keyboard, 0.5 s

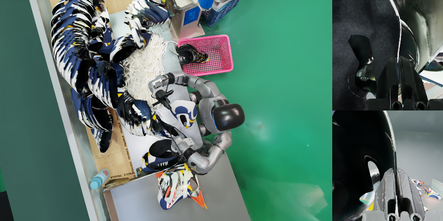R 13 943 49, 47 -56 -69, -87 -14 -48, 3. L 53 1211 -228, -4 81 -58, 52 -48 -71, 3. Camera 1322, 0 100 4, 100 0 0

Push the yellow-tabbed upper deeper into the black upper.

R> x3 L> a1 f4 k1 q1 l1 x3
